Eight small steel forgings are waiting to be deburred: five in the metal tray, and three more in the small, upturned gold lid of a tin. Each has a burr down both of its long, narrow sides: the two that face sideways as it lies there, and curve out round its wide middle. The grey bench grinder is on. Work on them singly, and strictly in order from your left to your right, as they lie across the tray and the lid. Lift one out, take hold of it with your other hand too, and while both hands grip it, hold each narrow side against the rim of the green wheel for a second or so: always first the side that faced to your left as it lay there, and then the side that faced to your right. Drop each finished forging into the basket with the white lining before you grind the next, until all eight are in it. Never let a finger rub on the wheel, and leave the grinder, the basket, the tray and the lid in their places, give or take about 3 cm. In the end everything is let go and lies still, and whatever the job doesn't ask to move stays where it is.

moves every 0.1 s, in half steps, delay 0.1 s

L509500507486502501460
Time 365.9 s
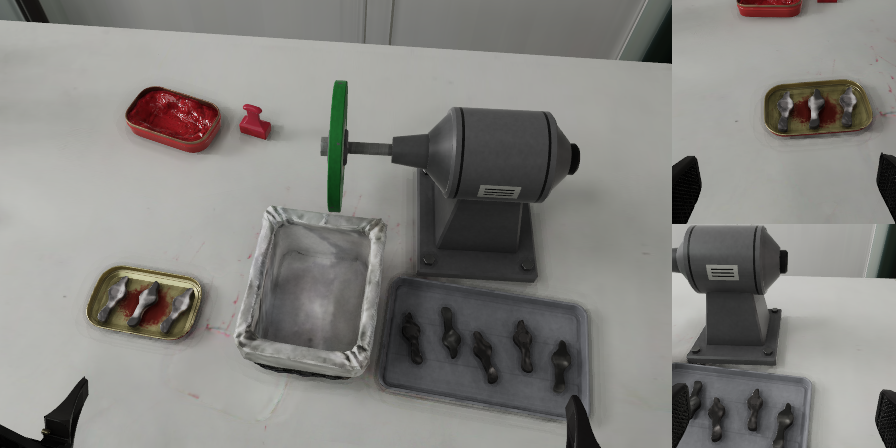C557 R567638294502529596600503497100 L428650305516549586597507478100

L518498514472506503460
L523494532464506504460
L525486548466506501460
L525498564466504499468
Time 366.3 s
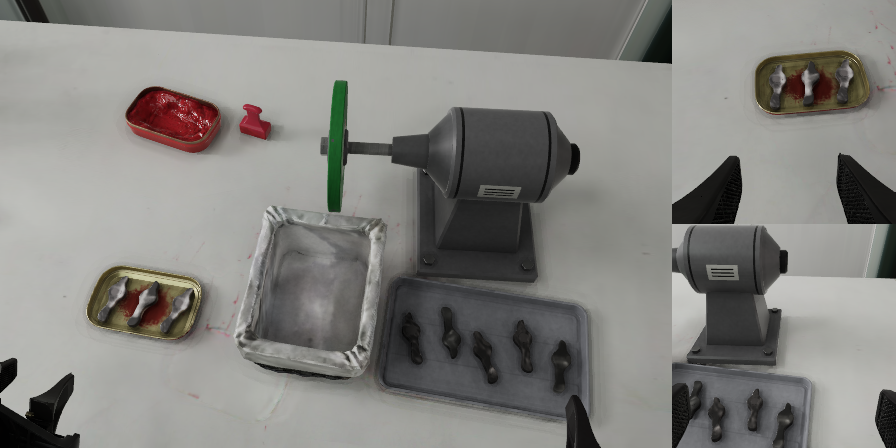C557 R567638294502529596600503497100 L429652306516565575597505475045

L521510572466504498485
L512522575470500497500
L506528574474498497500
L502518554486498497500
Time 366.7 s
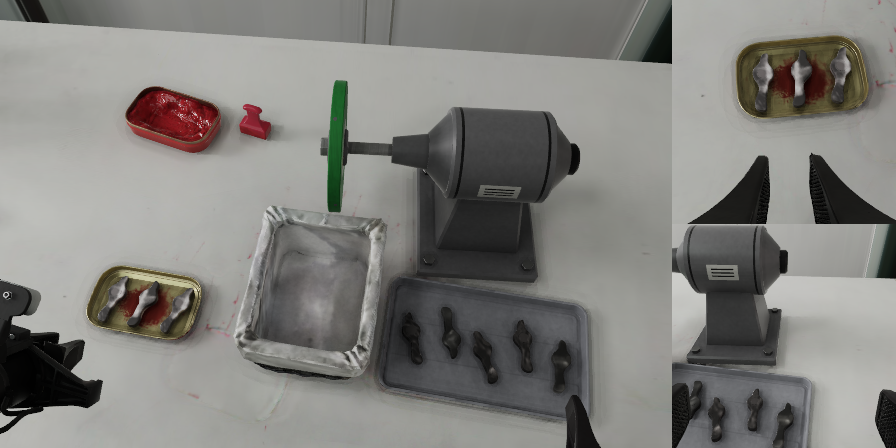C557 R567638294502529596600503497100 L432656315518580557596499472022

L499518546490498499500
L498522540490498499500
L496518539492496499500
L496516535494496499500
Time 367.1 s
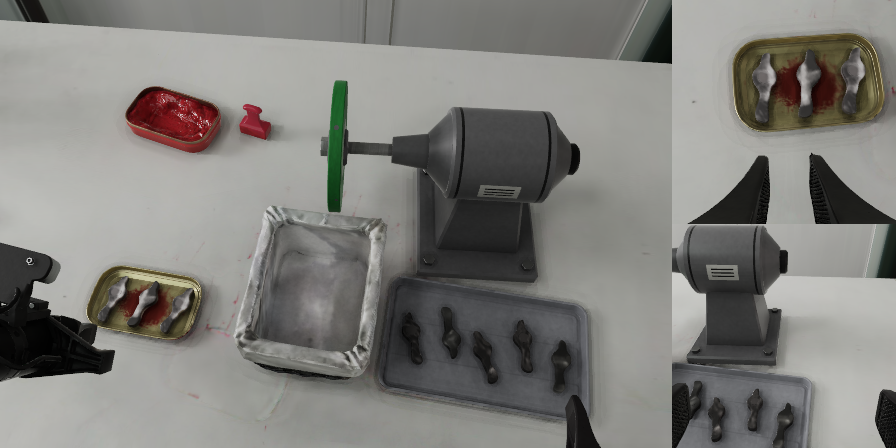C557 R567638294502529596600503497100 L433661321518585549596495473022

L495514531496496500500
L497512528496498500500
L496510524
L496508522498498500500
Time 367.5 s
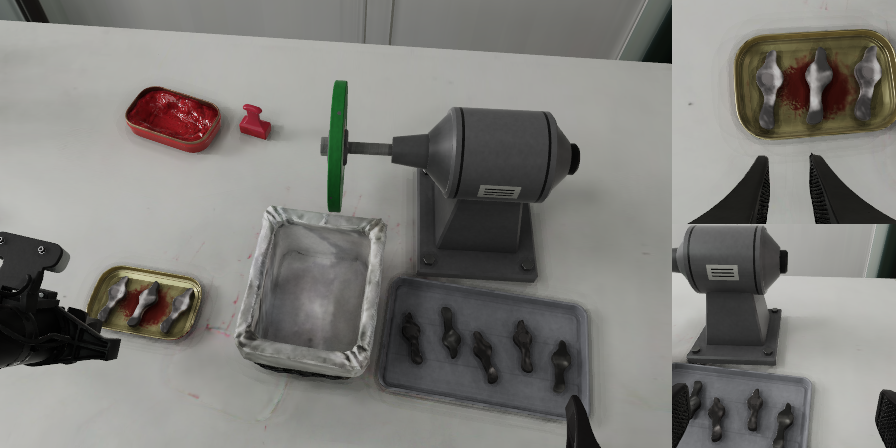C557 R567638294502529596600503497100 L432665323518588544596494474022

L494508523498496500500
L494508525
L496506521500496500500
L498502518
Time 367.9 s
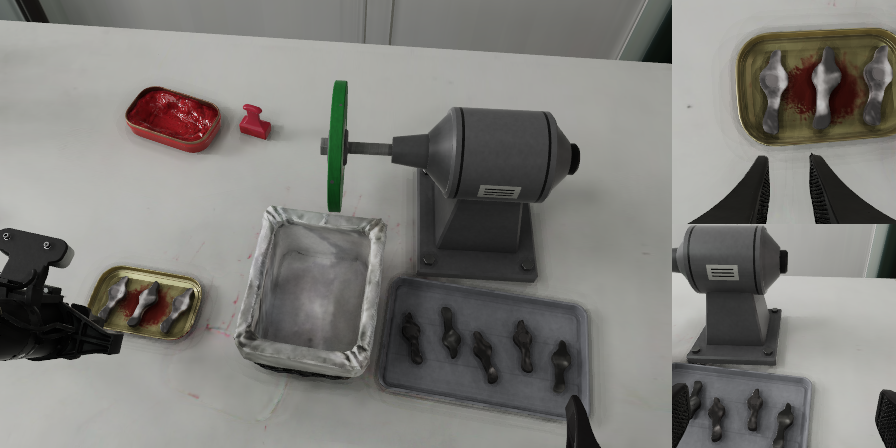C557 R567638294502529596600503497100 L432667325517589542597493475022

L498498516
L497496514
L499496514
L499494514
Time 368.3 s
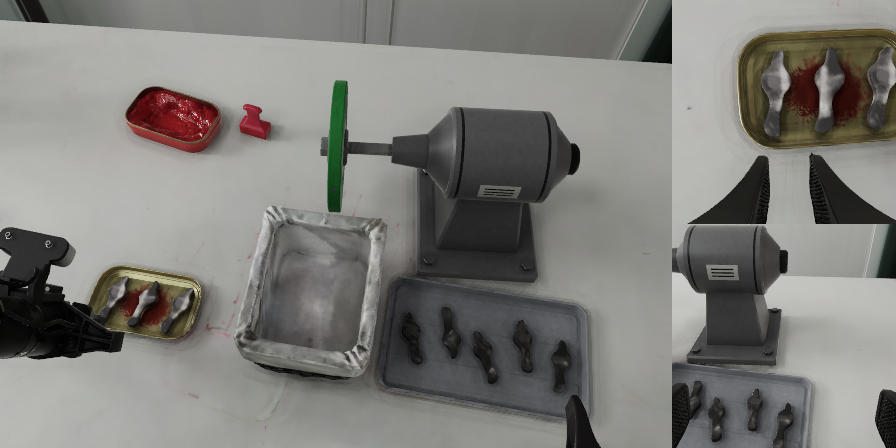C557 R567638294502529596600503497100 L431667325517589541597493475022

L497494512
L499496510
L499498506
hold
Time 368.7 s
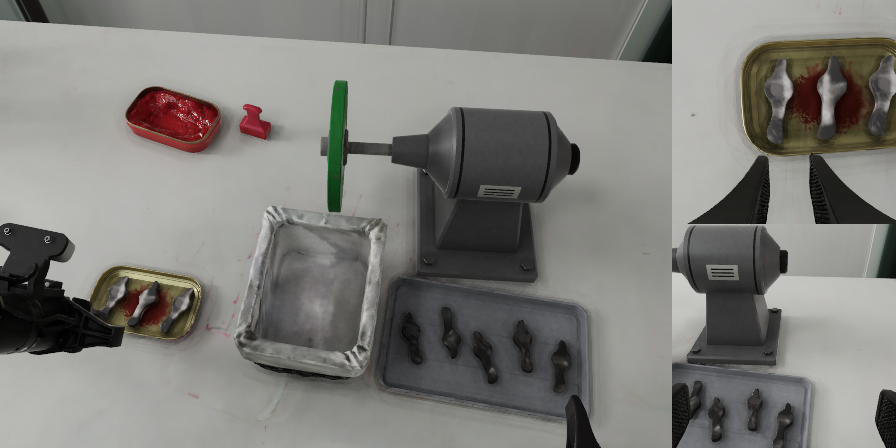C557 R567638294502529596600503497100 L431667327517589543597493476022

hold
hold
hold
hold
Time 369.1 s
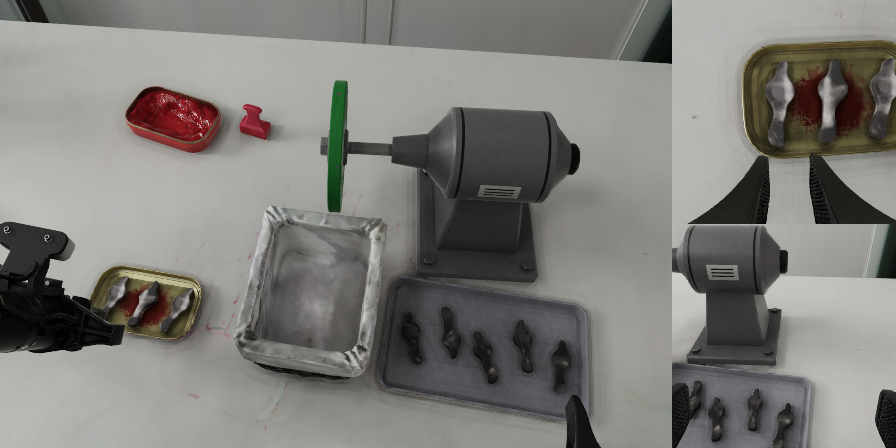C557 R567638294502529596600503497100 L431667327517589543597493476022

hold
hold
hold
hold
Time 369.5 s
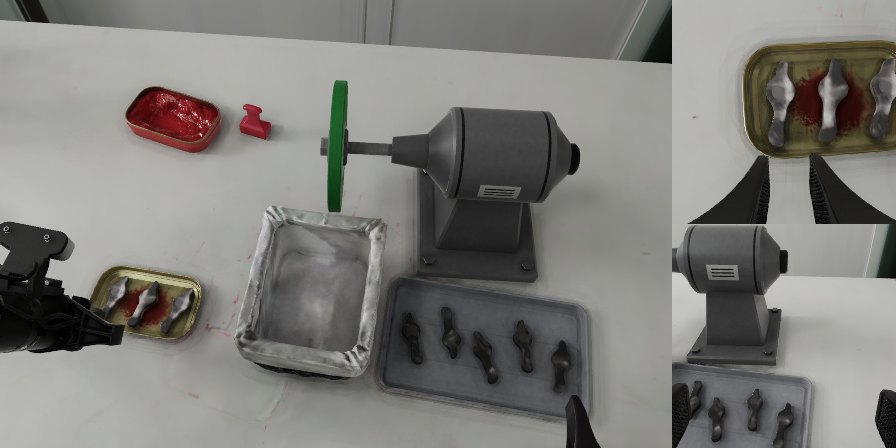C557 R567638294502529596600503497100 L431667327517589543597493476022

hold
hold
hold
hold
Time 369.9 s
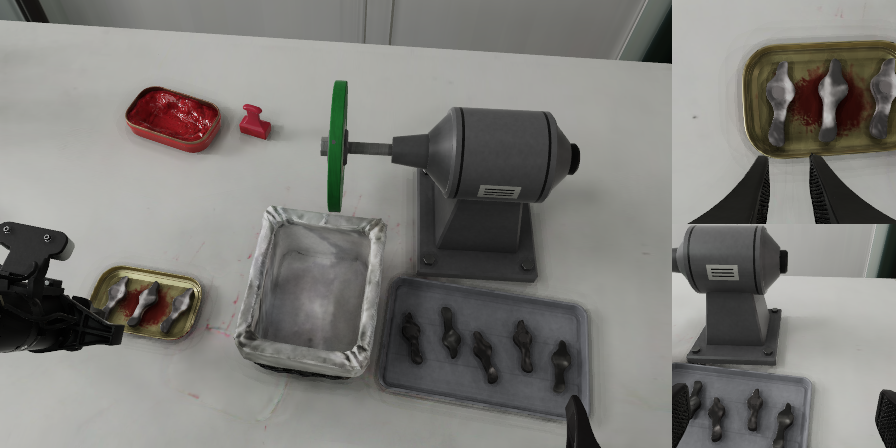C557 R567638294502529596600503497100 L431667327517589543597493476022

hold
hold
hold
hold
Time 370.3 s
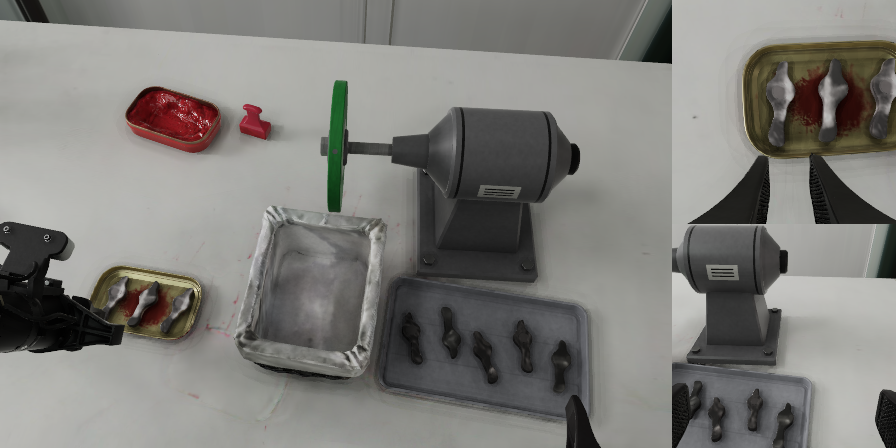C557 R567638294502529596600503497100 L431667327517589543597493476022

hold
hold
hold
hold
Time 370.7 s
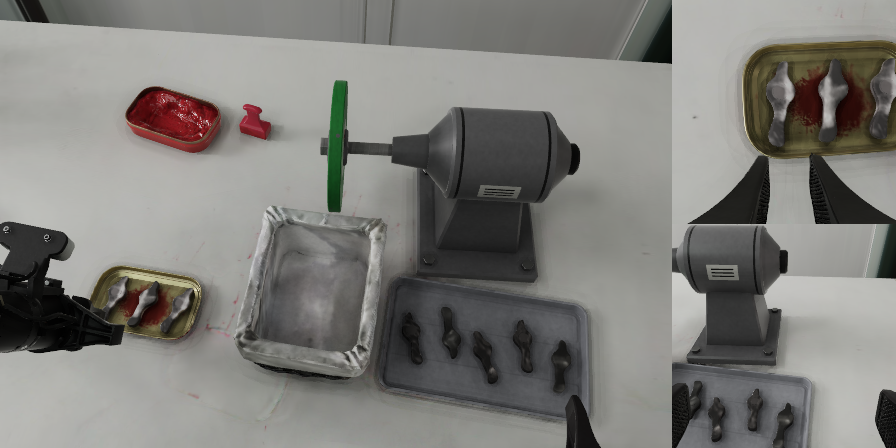C557 R567638294502529596600503497100 L431667327517589543597493476022

hold
hold
hold
hold
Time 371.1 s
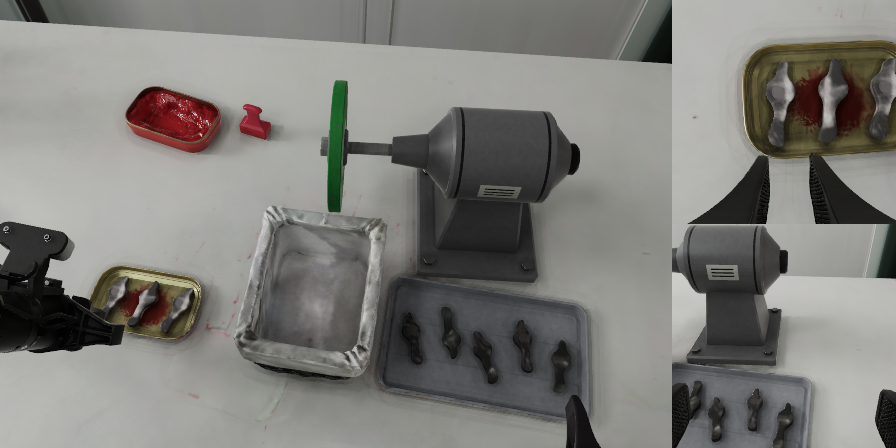C557 R567638294502529596600503497100 L431667327517589543597493476022

hold
hold
hold
L501512512500510502500
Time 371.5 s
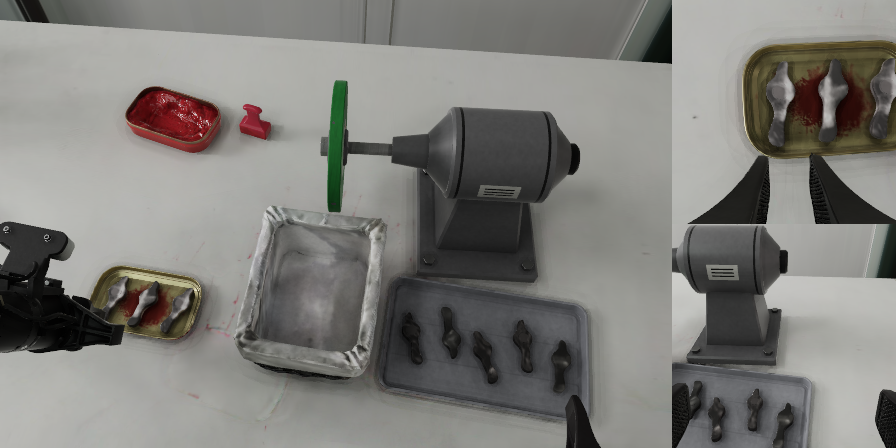C557 R567638294502529596600503497100 L431667327517589543597493476022

L502522522501516506500
L502522524503518506500
L500520522503514506500
L500518518503510506500
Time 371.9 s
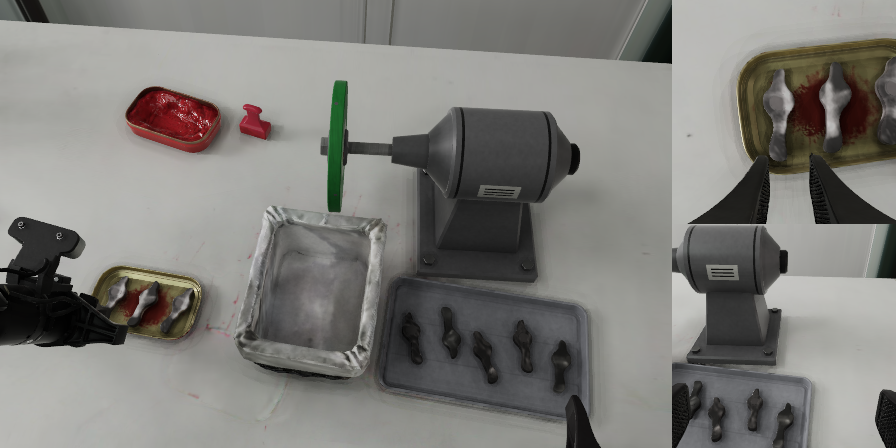C557 R567638294502529596600503497100 L432670330518589541595495468022

L499516514502506504500
L499514512502506504500
L501510508
L501510508
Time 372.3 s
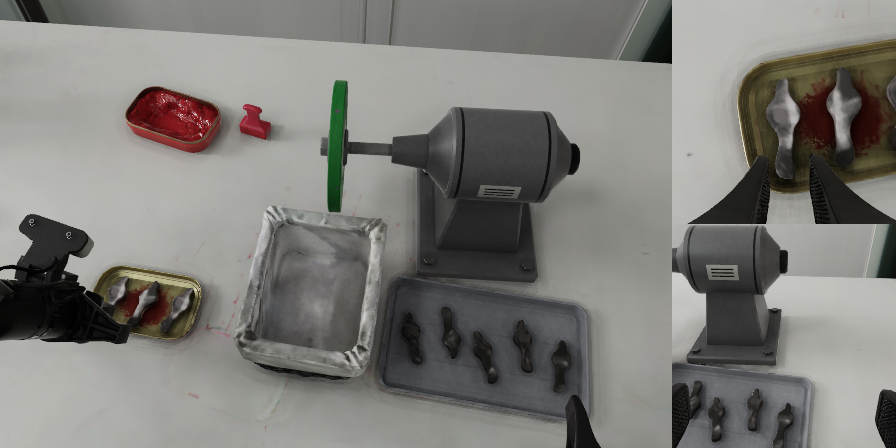C557 R567638294502529596600503497100 L431673332518589541593498465022

L503512506
L503514506
L502510504
L502504502
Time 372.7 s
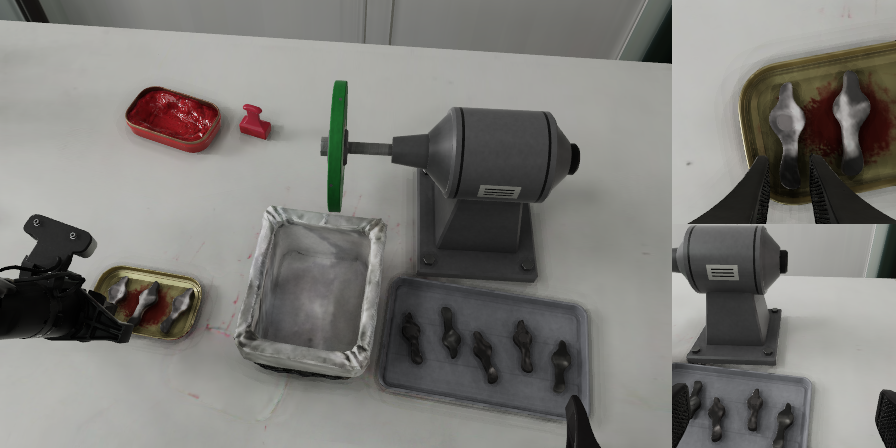C557 R567638294502529596600503497100 L431675333518589542593498464022

hold
hold
hold
hold
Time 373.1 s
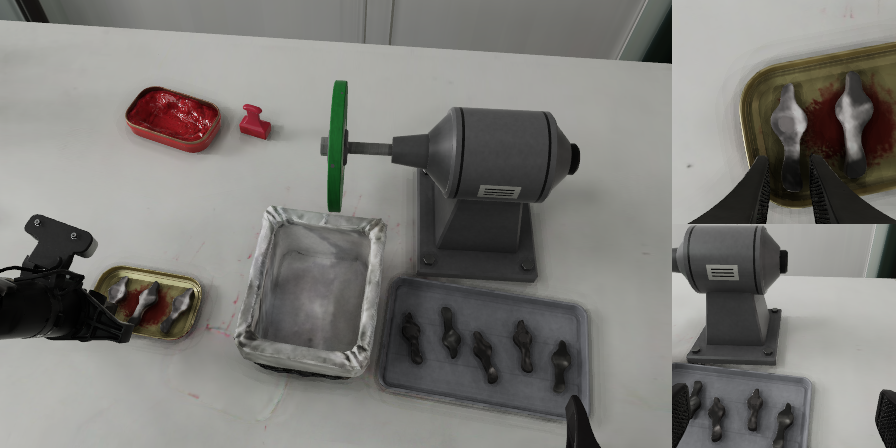C557 R567638294502529596600503497100 L431675334518589542593499464022

hold
hold
hold
hold
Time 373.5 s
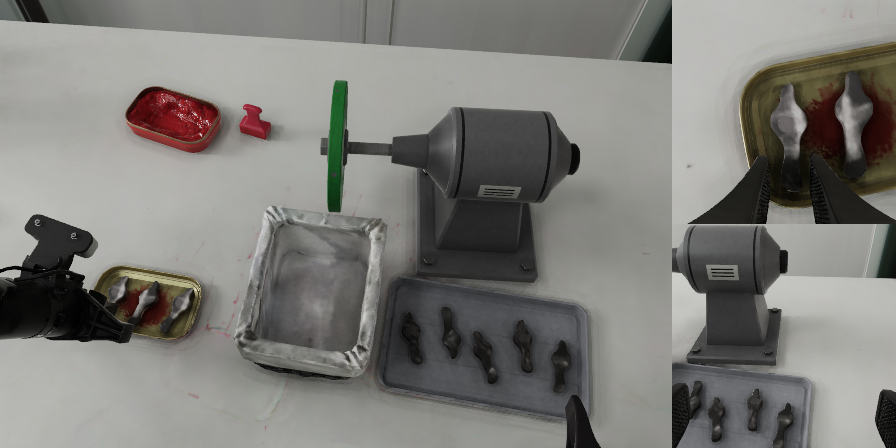C557 R567638294502529596600503497100 L431675334518589542593498464022

hold
L502506500
L504512498
L502514500
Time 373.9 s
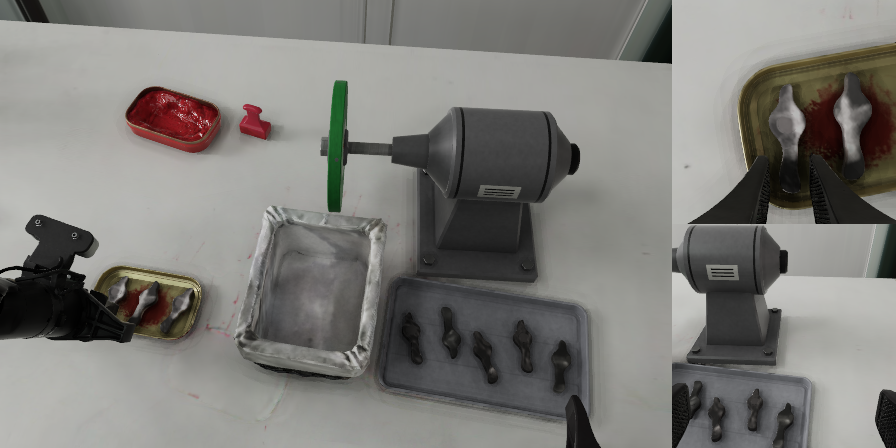C557 R567638294502529596600503497100 L432675334518589542594498465022

L502514500
L502512498
L502512496
L502510496
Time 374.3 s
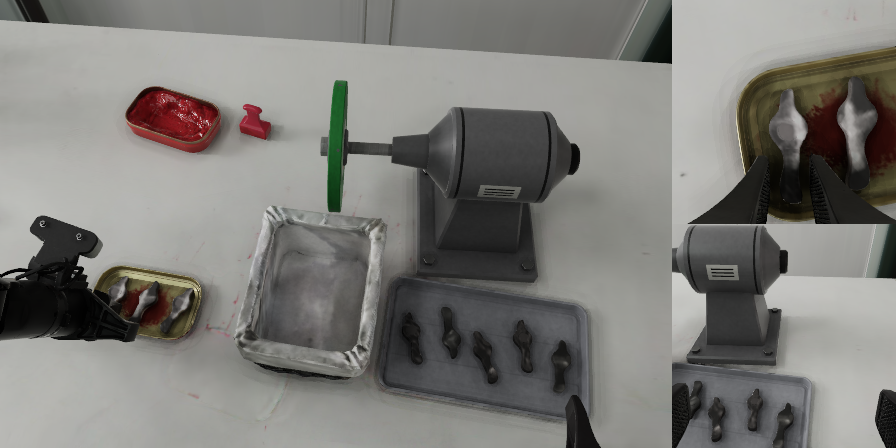C557 R567638294502529596600503497100 L432677335517589543594499465022

L502510496
L502508496
L500506496
L503504494498500500495
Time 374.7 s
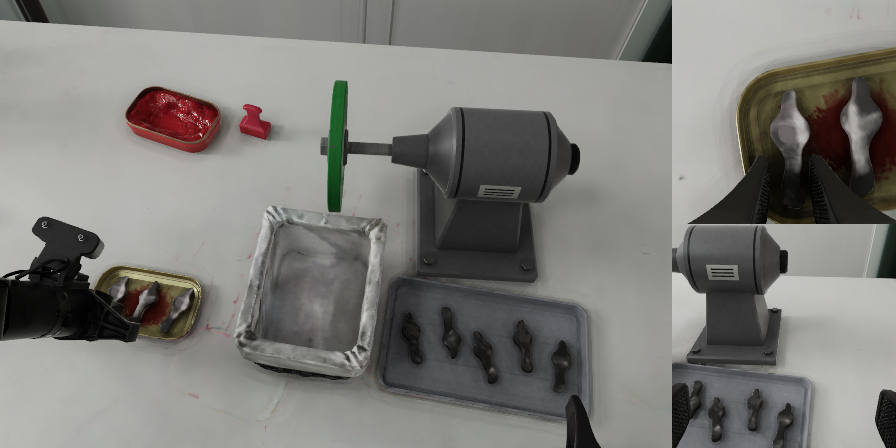C557 R567638294502529596600503497100 L432678335517589543594499465022

L505504493498500500495
L507504491498500500492
L507502491498500500494
L505502491498500500486
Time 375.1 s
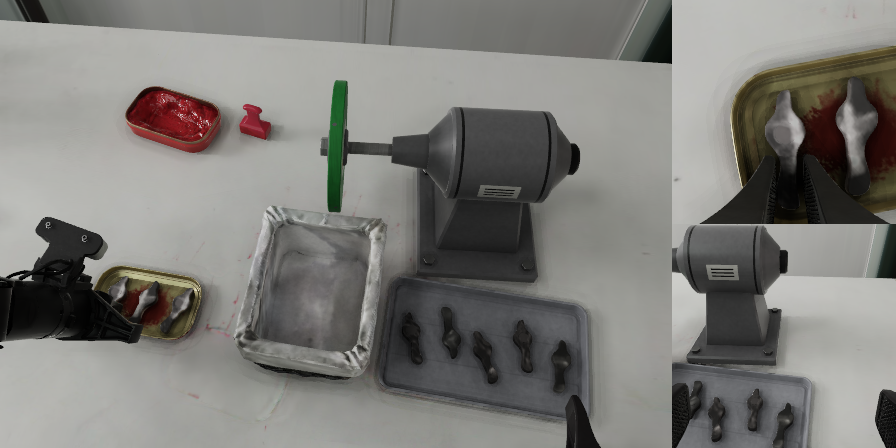C557 R567638294502529596600503497100 L432678335517589542594499465013

L503502492498500500488
L501502494500502500490
L501502494500502500490
L501502492500502500490
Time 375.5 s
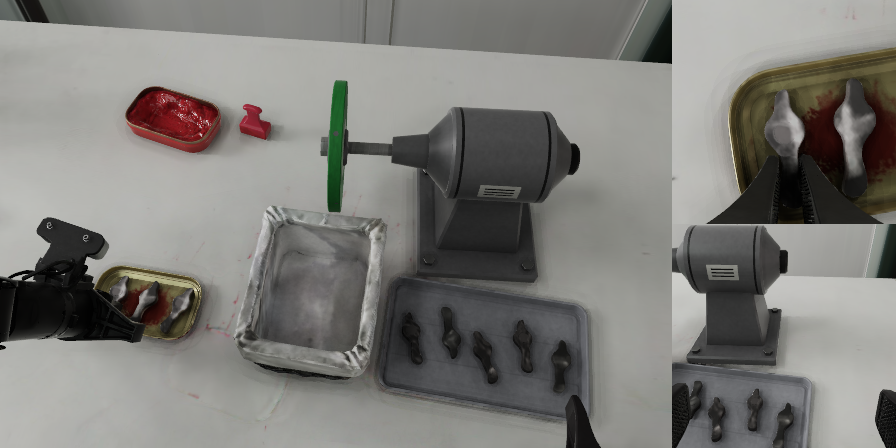C557 R567638294502529596600503497100 L433678335516589543594499466011

L501502492
L501502494
L501502494
L501502494
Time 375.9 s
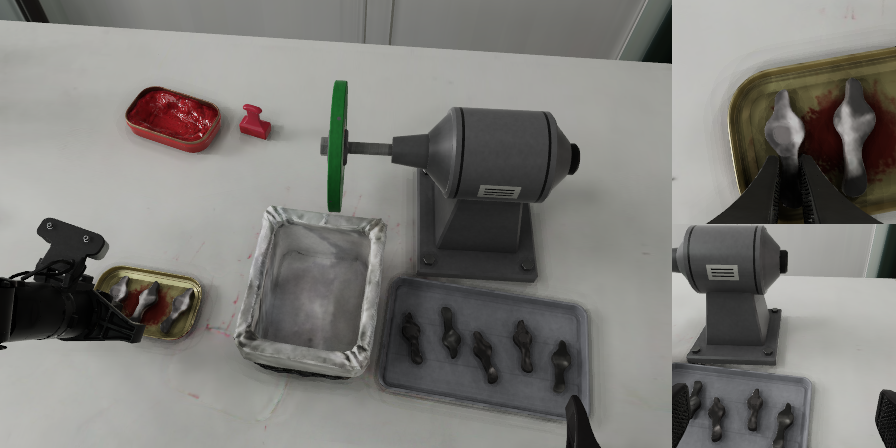C557 R567638294502529596600503497100 L433678335516589543594499465011

L501502494
L502502496
L500502496
hold
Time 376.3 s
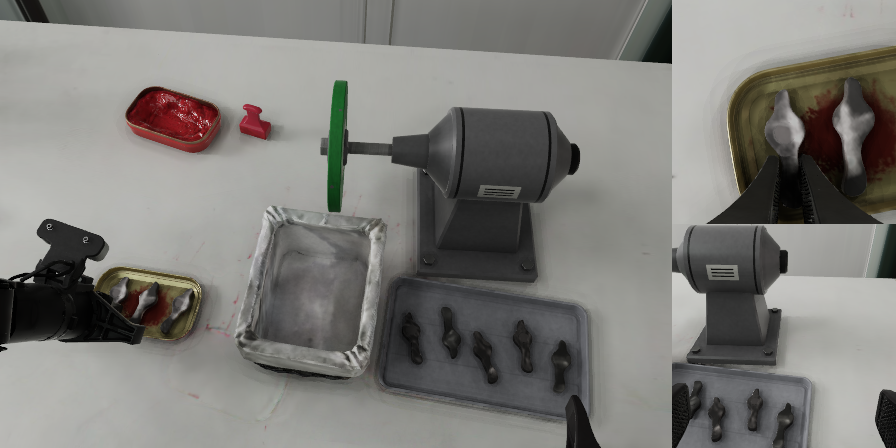C557 R567638294502529596600503497100 L433678334516589543594499465011

hold
hold
hold
hold
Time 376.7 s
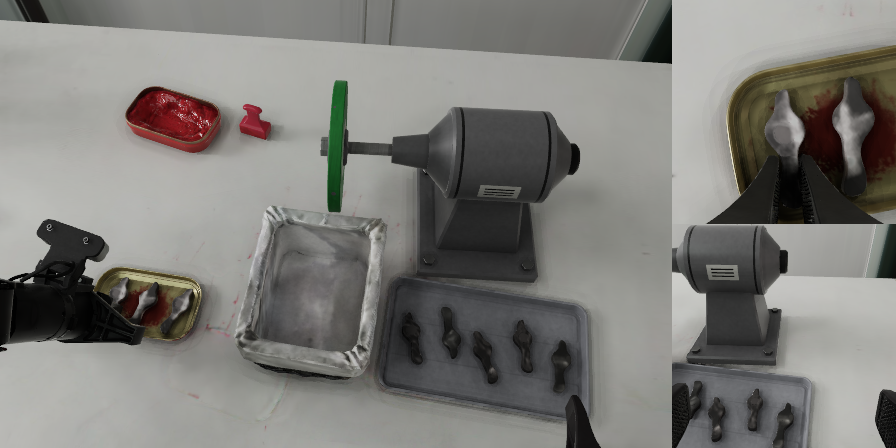C557 R567638294502529596600503497100 L433678334516589543594499465011

R490486505489492491460 L500490504504500500490
R481474510480484482460 L503480508508502499490
R474462517475476476460 L503476512508502499490
R468460521473472475460 L504474516510500499490
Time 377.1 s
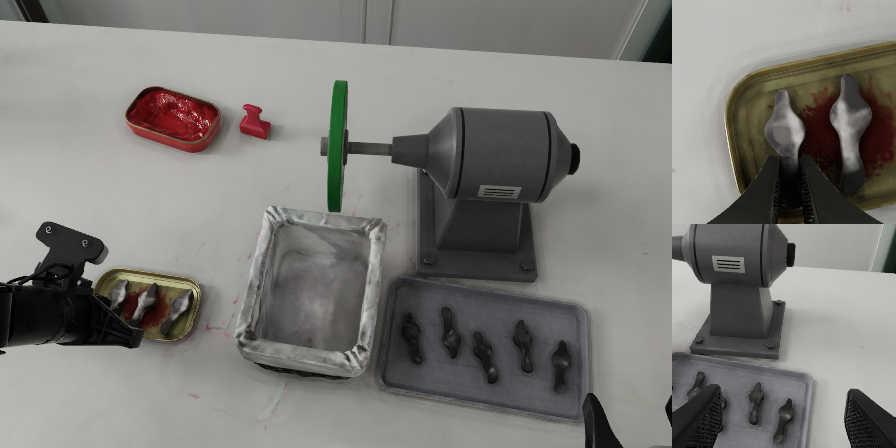C557 R566636295499535593600498502059 L433678333516589543594500465011

R465464528473470475471 L510456521510502495490
R465466530475470474488 L514438521510504495490
R465470536477468474500 L535426525510516495490
R464474538477466476500 L550420533512528499490
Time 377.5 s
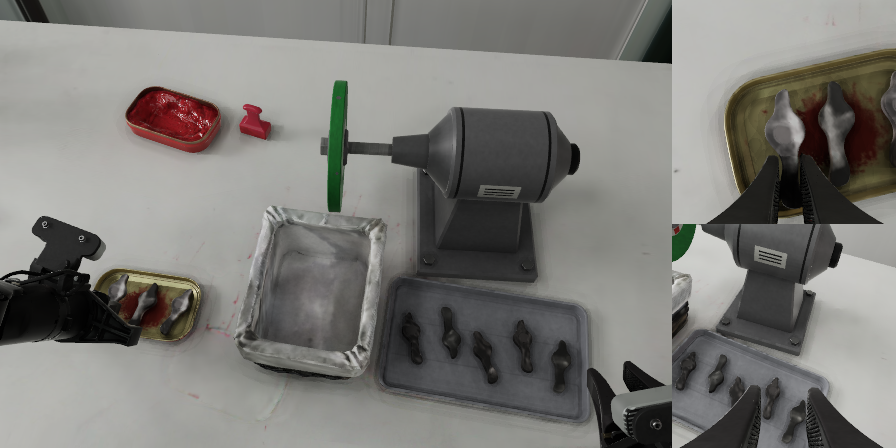C557 R560630299489550586597487520024 L434673333519588544593500462011

R473482527484474486500 L541438530510524499490
R469484529487472487500 L549442527510528499490
R461484536484470486500 L561442528514534497490
R473488529487478487500 L551450527512526497490
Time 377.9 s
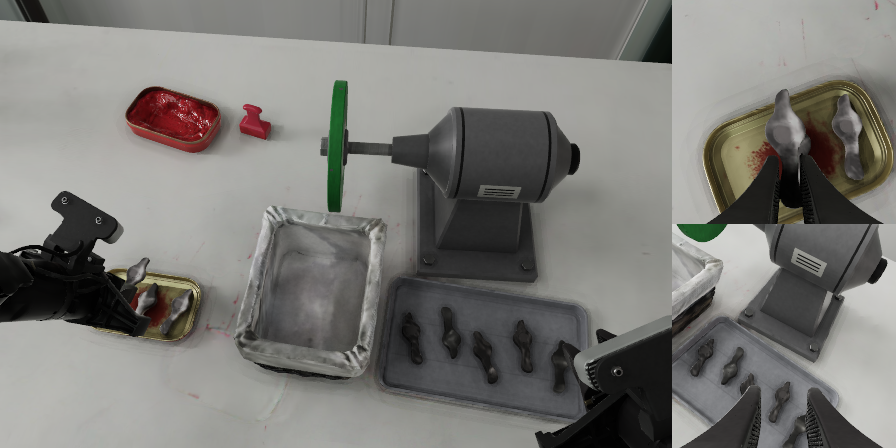C557 R555627304481560578591480537024 L442666335526587543585500447011

R467488532487474489500 L555448525514530497490
R460490538485468488500 L565442526516536496490
R449492549484460486500 L577436526518544498490
R443494552487458487500 L583436524518548496490
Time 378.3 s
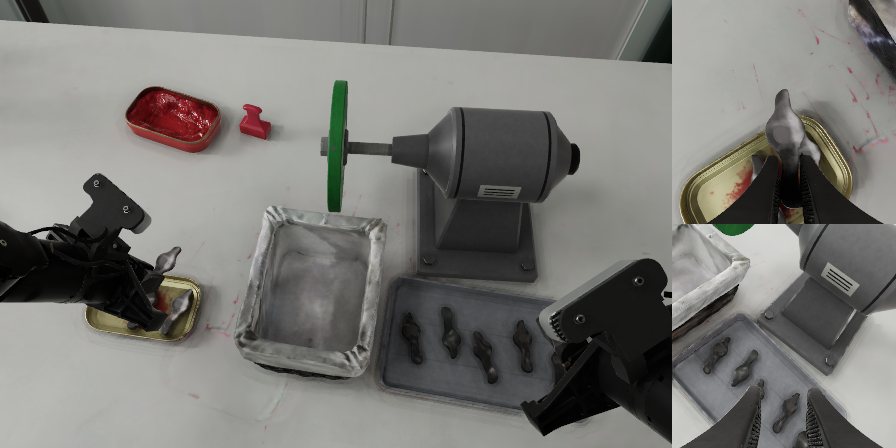C557 R549625311474568568582478553024 L451660337536584540574501433011

R439500552487456489500 L583442522516548498490
R437502553487454489500 L583448522514550499490
R435508553487454491500 L585454521512548499490
R435512553489452493500 L582458520512548499490
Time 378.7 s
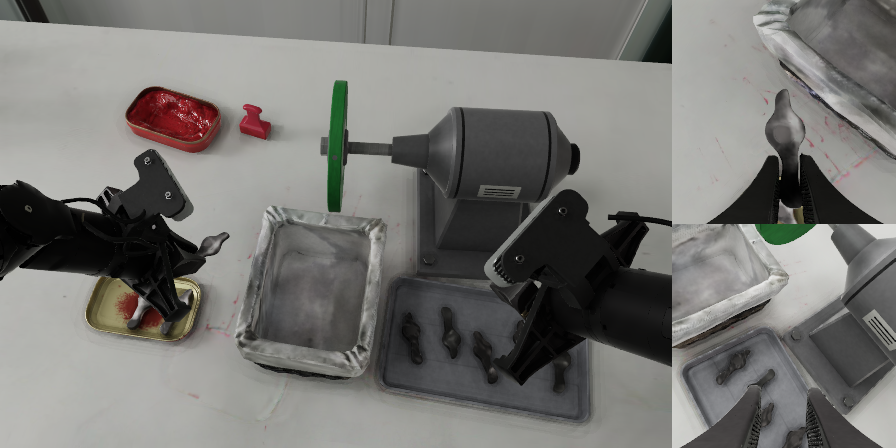C557 R540626320464576554565479573024 L464653339547581534553505415011

R433516551492452497500 L582462518510548499490
R431520549492452497500 L582466518510548499490
R451514531494468499500 L558474514508534499490
R451518529496468500500 L556478512508532499490
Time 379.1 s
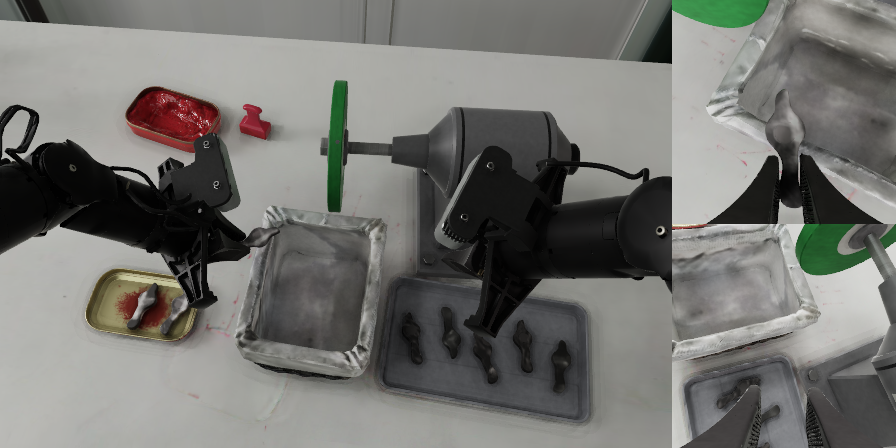C557 R530630329455580539544482588024 L477649341555580522528507404011

R447520532496464502500 L562480514508534499490
R456516525496470502500 L550480513508528497490
R458516522496472502500 L547482511508526497490
R460516520496474502500 L543482512508524497490
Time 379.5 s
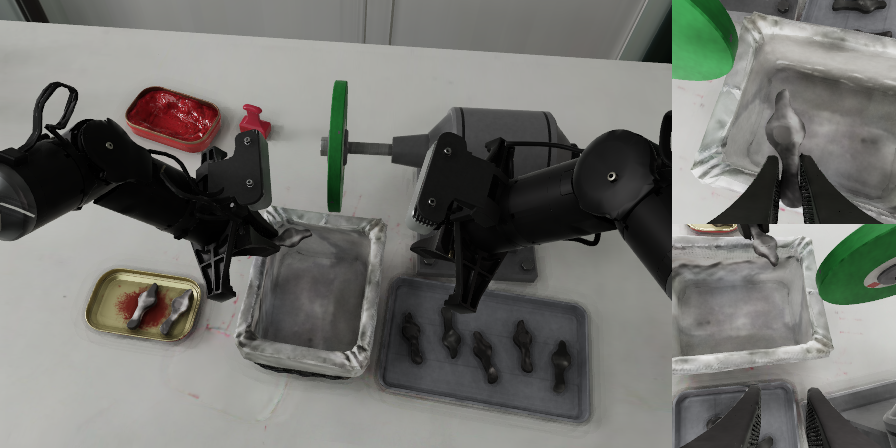C557 R523634335449581529529484594024 L484649341558580514512509401011

R462514518498476504500 L541482512508522497490
R465514514498478504500 L535484510506518497490
R471512511498480504500 L531484509506516497490
R473510509498484504500 L527484509506514497490
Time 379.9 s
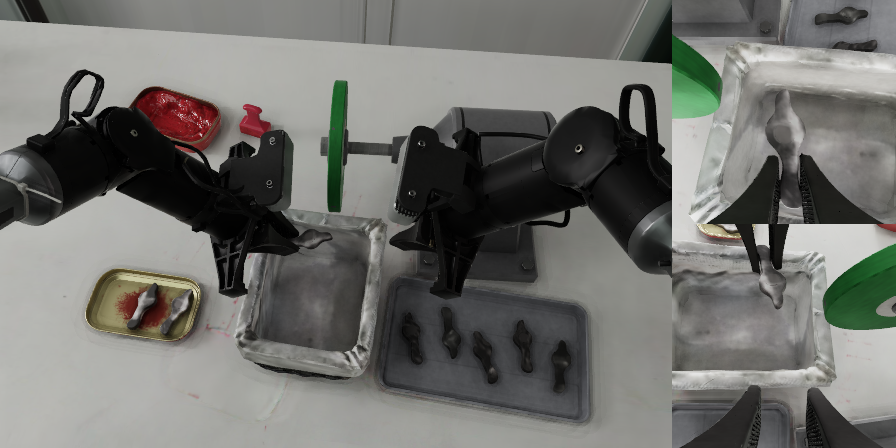C557 R518637338445580523518485597024 L490649341560580508500510400011

R477508506498486504500 L523484510506512497490
R482504502500490502500 L517484510506508497490
R484502502500490502500 L513484511504504498490
R484502502498490504500 L509486511
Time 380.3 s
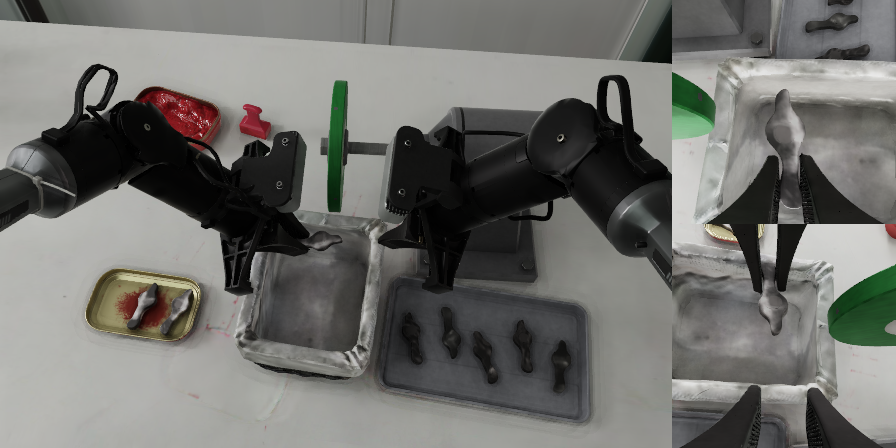C557 R515639340443580519513486598024 L492649341561579505494510401011

R482504504498490504500 L509486511
R482506504498488504500 L509484511
R486502501498492502500 L509484511
R490498497500494502500 L507488509
